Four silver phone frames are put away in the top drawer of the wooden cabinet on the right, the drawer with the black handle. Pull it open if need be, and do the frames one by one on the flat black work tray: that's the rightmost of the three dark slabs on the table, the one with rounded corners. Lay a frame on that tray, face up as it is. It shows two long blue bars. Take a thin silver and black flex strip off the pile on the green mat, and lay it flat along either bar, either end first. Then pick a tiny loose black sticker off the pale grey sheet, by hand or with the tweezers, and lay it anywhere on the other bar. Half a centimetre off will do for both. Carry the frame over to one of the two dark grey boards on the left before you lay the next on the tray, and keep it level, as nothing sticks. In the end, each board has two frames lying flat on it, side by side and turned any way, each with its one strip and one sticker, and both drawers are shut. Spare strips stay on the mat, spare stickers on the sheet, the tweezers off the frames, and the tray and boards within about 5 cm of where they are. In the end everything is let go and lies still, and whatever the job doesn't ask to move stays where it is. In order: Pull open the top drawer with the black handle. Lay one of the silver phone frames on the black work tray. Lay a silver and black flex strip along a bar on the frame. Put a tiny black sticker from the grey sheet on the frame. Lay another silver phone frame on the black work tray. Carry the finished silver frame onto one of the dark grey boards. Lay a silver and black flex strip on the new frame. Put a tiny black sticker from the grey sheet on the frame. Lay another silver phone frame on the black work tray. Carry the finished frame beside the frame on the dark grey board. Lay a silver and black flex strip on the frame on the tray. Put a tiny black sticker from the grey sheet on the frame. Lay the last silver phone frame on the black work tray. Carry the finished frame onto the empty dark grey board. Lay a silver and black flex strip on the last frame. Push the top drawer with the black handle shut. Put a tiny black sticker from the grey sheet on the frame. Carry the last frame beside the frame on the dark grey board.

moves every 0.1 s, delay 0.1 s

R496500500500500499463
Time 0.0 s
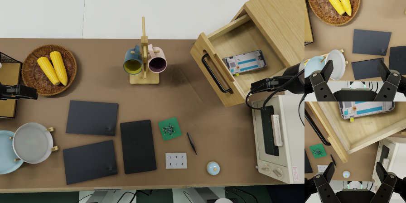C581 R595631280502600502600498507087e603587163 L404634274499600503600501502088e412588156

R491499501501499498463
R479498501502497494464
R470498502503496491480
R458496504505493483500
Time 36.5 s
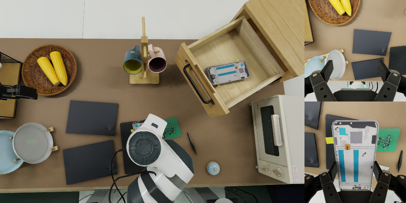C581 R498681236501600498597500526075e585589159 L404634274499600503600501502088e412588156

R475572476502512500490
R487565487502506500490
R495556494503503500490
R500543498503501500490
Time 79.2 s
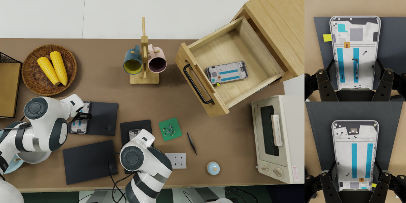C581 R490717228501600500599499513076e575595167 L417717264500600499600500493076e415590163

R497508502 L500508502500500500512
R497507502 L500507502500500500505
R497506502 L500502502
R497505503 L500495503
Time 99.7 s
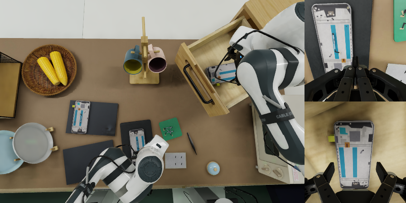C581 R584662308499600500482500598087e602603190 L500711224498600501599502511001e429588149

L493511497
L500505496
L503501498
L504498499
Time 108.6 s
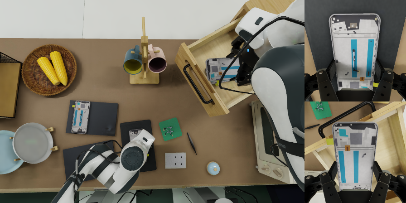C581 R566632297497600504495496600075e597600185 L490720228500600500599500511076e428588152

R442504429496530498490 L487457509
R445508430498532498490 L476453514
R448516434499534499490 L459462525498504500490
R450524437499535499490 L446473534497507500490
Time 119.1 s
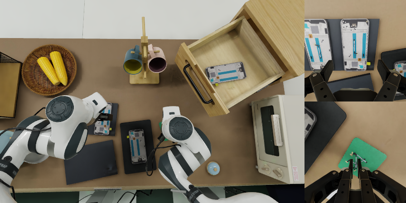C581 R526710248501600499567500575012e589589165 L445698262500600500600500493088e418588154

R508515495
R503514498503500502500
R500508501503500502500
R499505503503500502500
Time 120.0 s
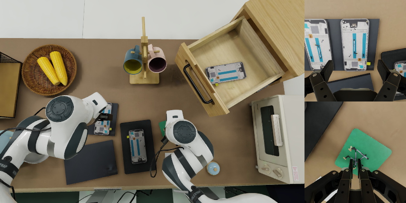C581 R529715245501600499567500575012e590589164 L445698262500600500600500493088e418588154

R499505503
R500505502
R500505503
R500505503
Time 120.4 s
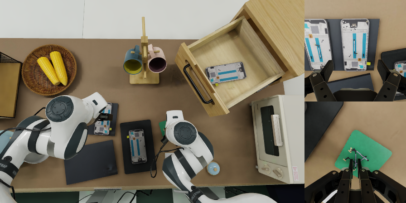C581 R529715245500600500567500575012e590589164 L445698262500600500600500493088e418588154

R500506503
R501505502
R501504502
R501503502
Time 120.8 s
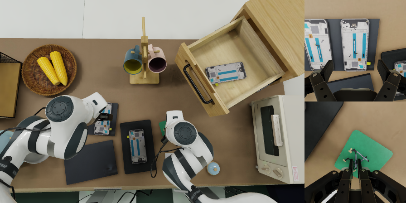C581 R529716245500600500567500575012e590589164 L445698262500600500600500493088e418588154

R501503502
R501503502501500499488
R501503502500500499488
R501503501500500499489
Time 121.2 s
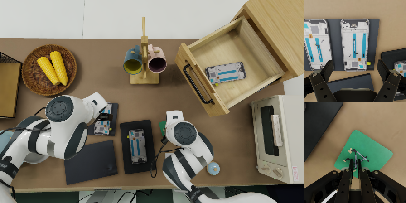C581 R529716245500600500567500574007e590589164 L445698262500600500600500493088e418588154

R501502501
R500498501
R500494501
R500482501
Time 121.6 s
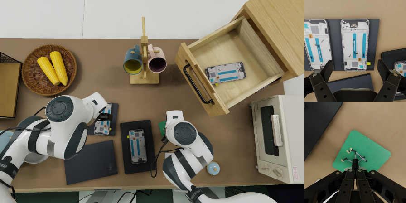C581 R529716246500600500566500575002e590589164 L445698262500600500600500493088e418588154

R500471500500502500499
R493465496500506500499
R487462489499509499499
R474470479498515499499
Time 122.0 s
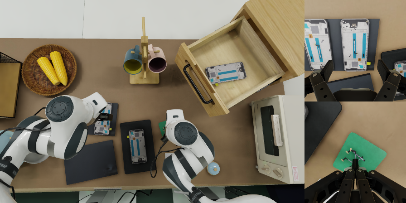C581 R528712247500600502568499573002e590589163 L445698262500600500600500493088e418588154

R463479472498520500499
R453487467497527500499
R448491464497532500499
R445492464496535500499
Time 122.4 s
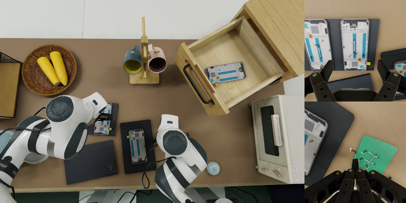C581 R518708241500600503582498558002e588588160 L445698262500600500600500493088e418588154

R443494466496536500499
R445497469496532499499
R447498472497528498499
R458507479497520498499
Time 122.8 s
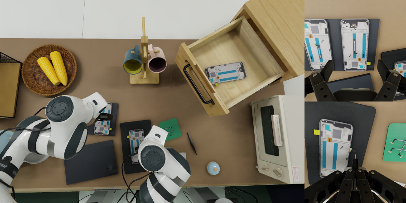C581 R501707230498600503596501527002e584589160 L445698262500600500600500493088e418588154

R466514484497513498499
R480516491497508498499
R489515497498505498499
R493508501498503499499
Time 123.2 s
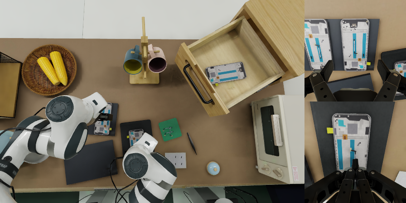C581 R492712224500600501599500515002e579592163 L445698262500600500600500493088e418588154

R494501502
R494496502
R495495502
R496495501
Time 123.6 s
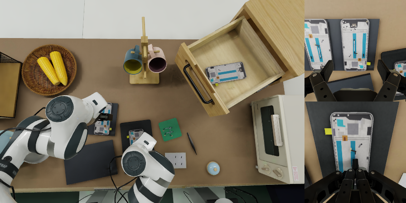C581 R491714224501600500599499513002e578593165 L445698262500600500600500493088e418588154

R497496500
R498497499
R500498498
R502499498
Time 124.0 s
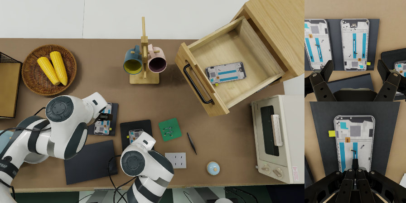C581 R490714225500600501599500512002e578593165 L445698262500600500600500493088e418588154

R503499498
R503499499
R502499500
hold
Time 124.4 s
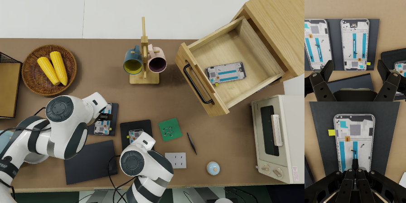C581 R490713225500600500599500512002e578593165 L445698262500600500600500493088e418588154

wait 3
R500501500
R500503500
R500504500
R500505500
R499505500
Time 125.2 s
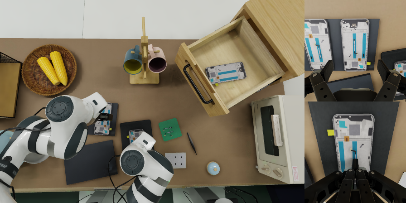C581 R490714225501600499599499512002e578594166 L445698262500600500600500493088e418588154

R499504501
R499503501
R499502501
R499501502
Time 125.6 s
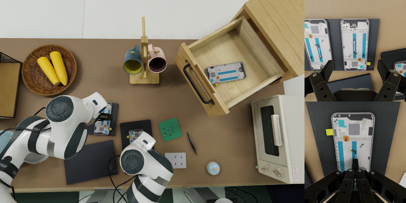C581 R490715224501600499599499512002e577594166 L445698262500600500600500493088e418588154

R499501502
R499501502
R498501502
R498501501
R498501501
R498501501501500501517
R499501501501500501517
R500496500501500500516
R501491499
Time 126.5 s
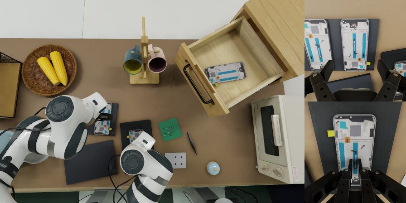C581 R490715225500600500599500513016e577594166 L445698262500600500600500493088e418588154

R503477500
R504463500
R516447507500497499540
R528435512499494499540
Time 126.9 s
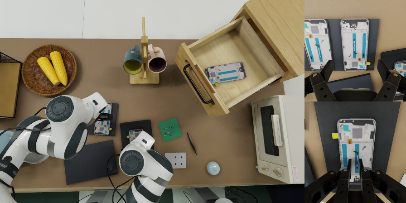C581 R489711227499600502599500513019e578593165 L445698262500600500600500493088e418588154

R542429520498488499540
R550428525497483499540
R553431527496478499540
R553434527495475499530
